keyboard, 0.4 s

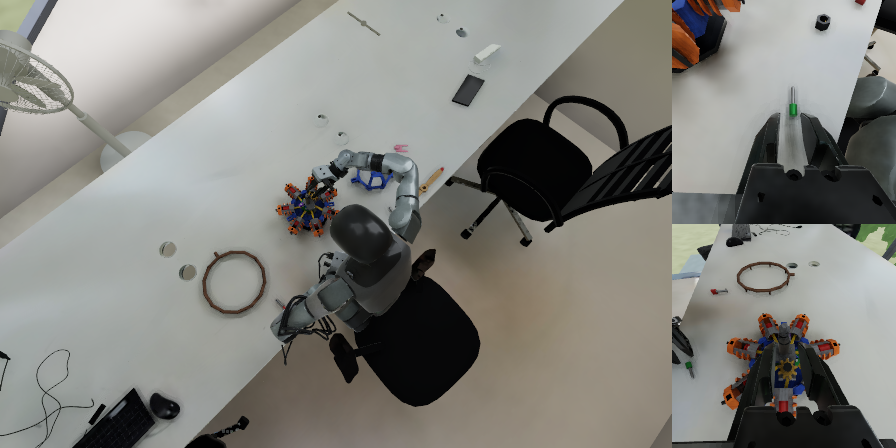R -89 1084 460, -72 51 -48, -55 1 83, 23. L 15 1211 243, 26 70 66, 93 -1 -36, 22. Camera 1235, -1 95 30, 100 1 0

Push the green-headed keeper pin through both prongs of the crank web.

R> d5 r3 w3 L> a1 r4 s4
